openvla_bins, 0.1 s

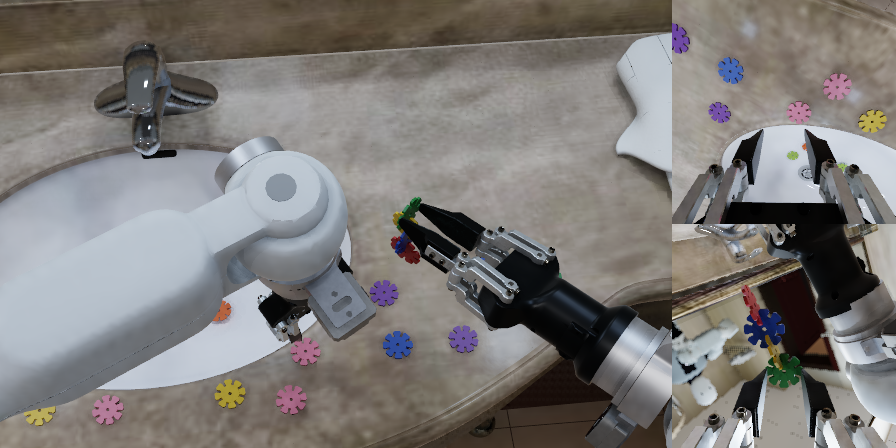R 72 -3 810, -77 -54 34, -59 40 -70, 31. L -22 103 991, 6 40 92, -81 56 -19, 44. Camera 963, 0 -52 -85

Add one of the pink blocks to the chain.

128 128 128 128 128 128 43 128 128 130 127 127 127 109
